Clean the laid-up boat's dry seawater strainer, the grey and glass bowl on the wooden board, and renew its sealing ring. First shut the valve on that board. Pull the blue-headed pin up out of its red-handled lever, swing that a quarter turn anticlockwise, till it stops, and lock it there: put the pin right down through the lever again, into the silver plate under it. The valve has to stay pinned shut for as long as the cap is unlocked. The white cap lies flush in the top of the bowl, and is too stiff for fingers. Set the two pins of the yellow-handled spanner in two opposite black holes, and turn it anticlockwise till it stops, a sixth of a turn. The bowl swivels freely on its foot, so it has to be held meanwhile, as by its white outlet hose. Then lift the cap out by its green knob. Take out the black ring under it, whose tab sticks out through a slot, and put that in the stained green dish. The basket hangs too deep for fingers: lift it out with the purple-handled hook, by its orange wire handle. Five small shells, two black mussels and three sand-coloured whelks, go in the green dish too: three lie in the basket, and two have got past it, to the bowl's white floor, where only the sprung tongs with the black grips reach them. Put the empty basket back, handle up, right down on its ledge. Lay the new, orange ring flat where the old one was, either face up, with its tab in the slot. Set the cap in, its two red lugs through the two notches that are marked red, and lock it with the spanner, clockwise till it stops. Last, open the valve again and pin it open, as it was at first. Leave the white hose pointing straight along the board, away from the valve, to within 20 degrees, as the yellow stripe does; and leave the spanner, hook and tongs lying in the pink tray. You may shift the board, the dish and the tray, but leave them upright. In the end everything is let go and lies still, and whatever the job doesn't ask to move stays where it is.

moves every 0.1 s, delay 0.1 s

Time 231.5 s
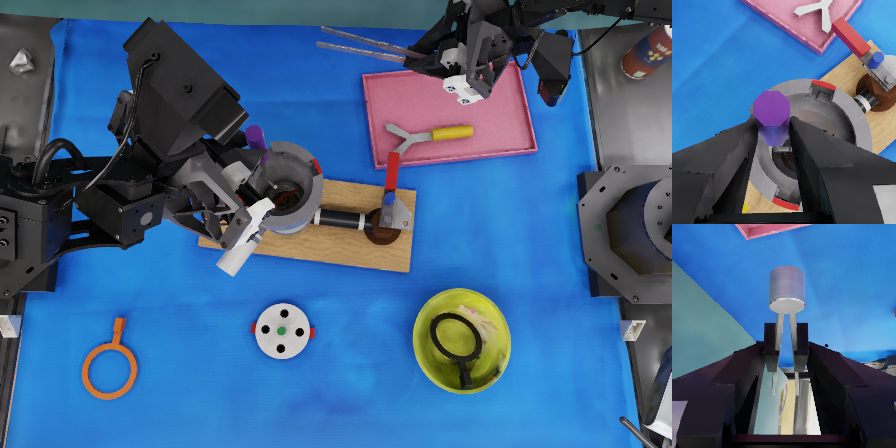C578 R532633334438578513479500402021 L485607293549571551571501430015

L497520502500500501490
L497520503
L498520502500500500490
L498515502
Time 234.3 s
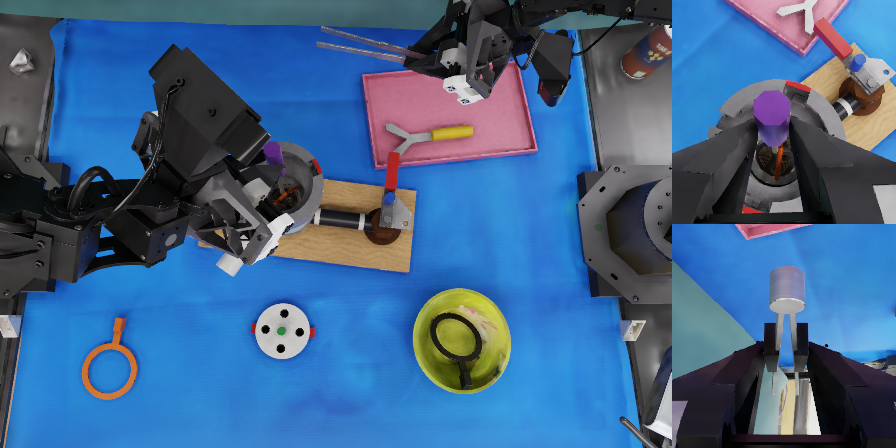C578 R532633334438578513479500402021 L490608290551570550571498430015

L500447500
L499450500
L498450500
L498450500
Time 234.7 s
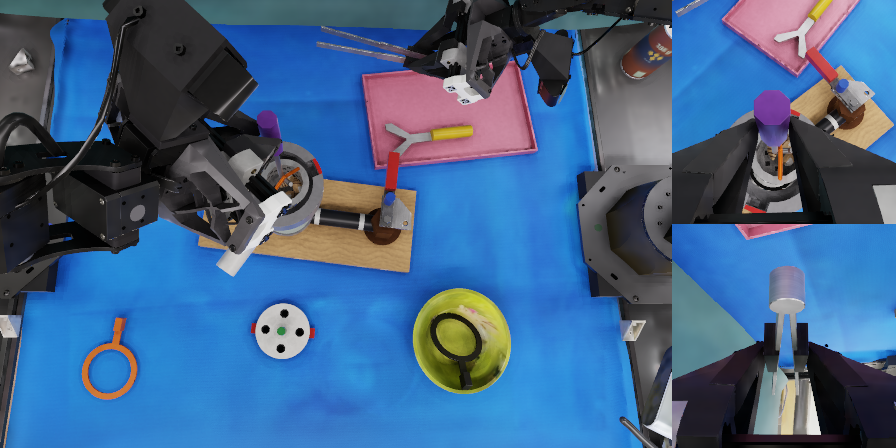C578 R532633334438578513479500402021 L490591290551570550572498430015

L497451500
L495469501500501501490
L493487501501501504490
L495497501501501503490
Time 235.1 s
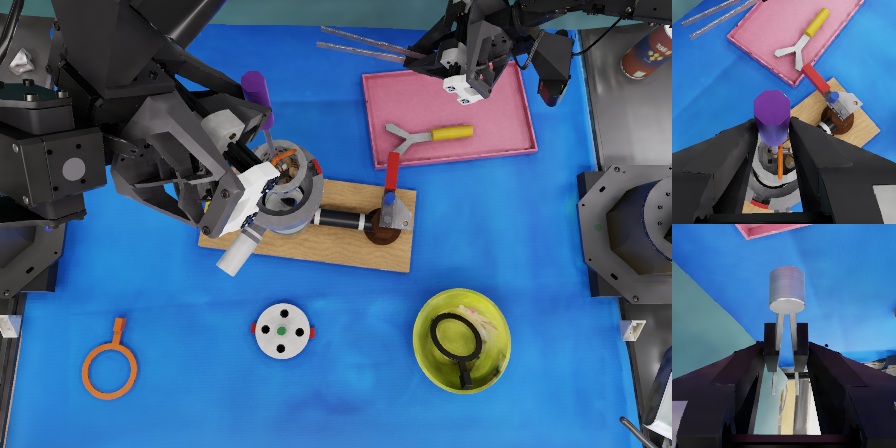C578 R532633334438578513479500402021 L489578290551570550571498430015

L498499500
L485498503
L470497506
L468497506
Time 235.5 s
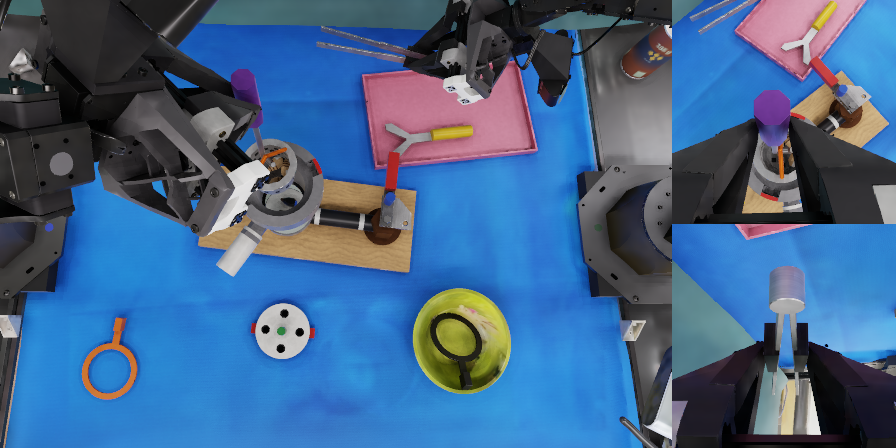C578 R532633334438578513479500402021 L486578291549571550571500430015

L465497507
L462500507
L466500506
L466501506
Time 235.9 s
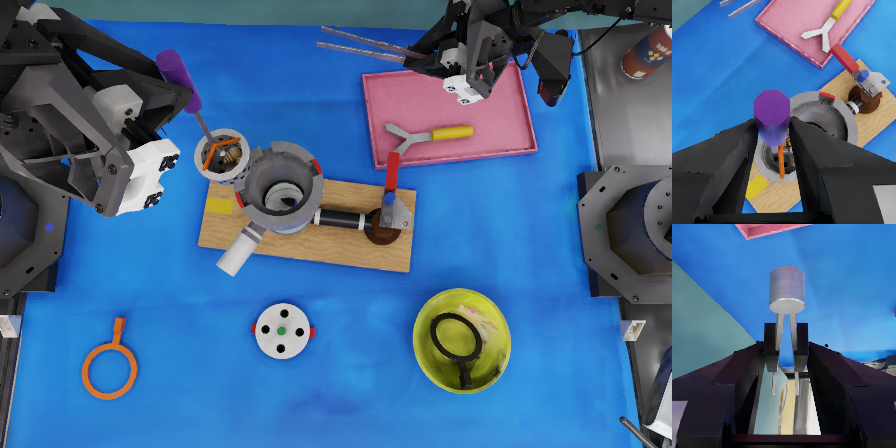C578 R532633334438578513479500402021 L474576293550571550571499430015

L466501507
L467501506501501500490
L472503506
L478503505
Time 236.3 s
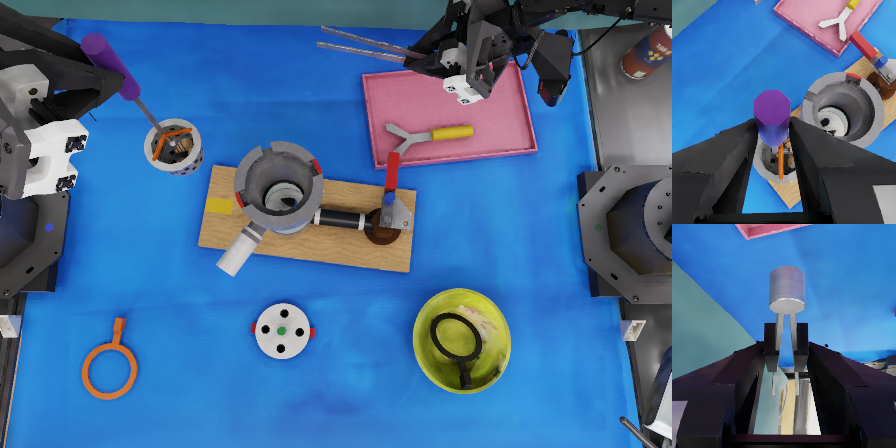C578 R532633334438578513479500402021 L462575294551570549571497430015

L483504505
L487505503502501503490
L489505503502501503490
L491504502
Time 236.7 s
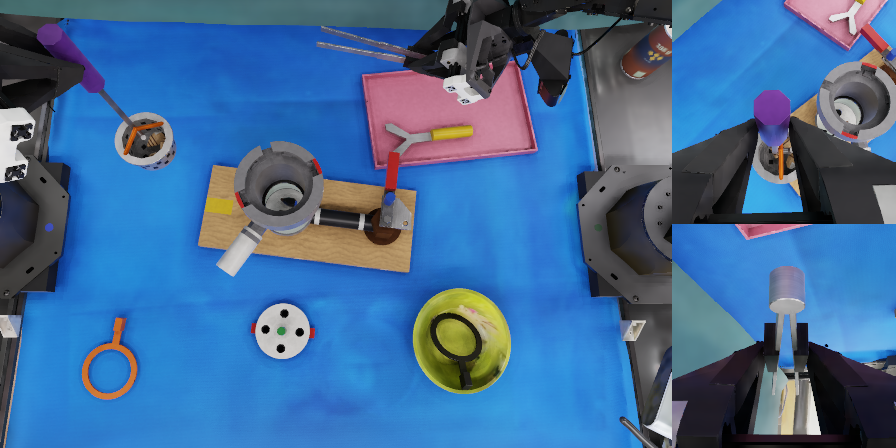C578 R532633334438578513479500402021 L456575296551570549571497430015

L492505502
L492505502
L492505502502501502490
L495505501
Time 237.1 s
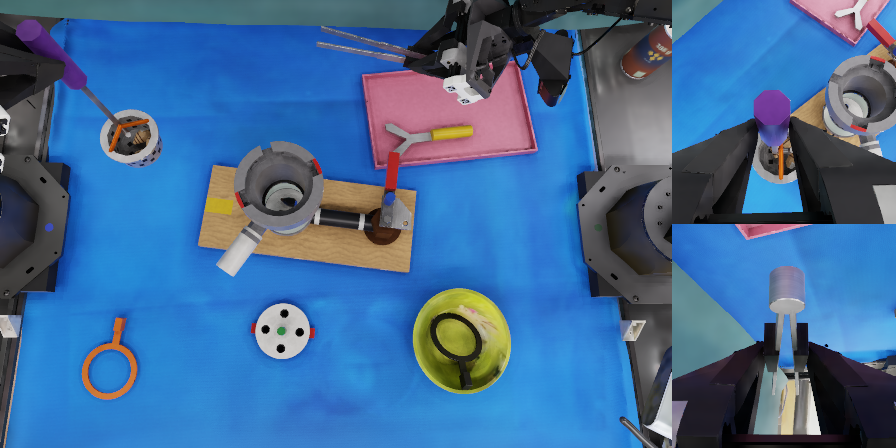C578 R532633334438578513479500402021 L453575296551571549571497430015

L498505501502500502490
L501505500502501503490
L501505501
L502505500
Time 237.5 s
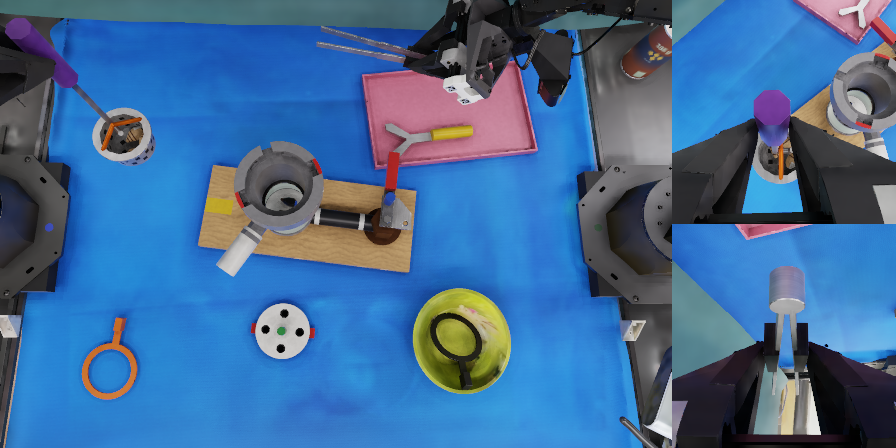C578 R532633334438578513479500402021 L452575296551571549571498430015

L502505500
L502505500
L501503501
hold
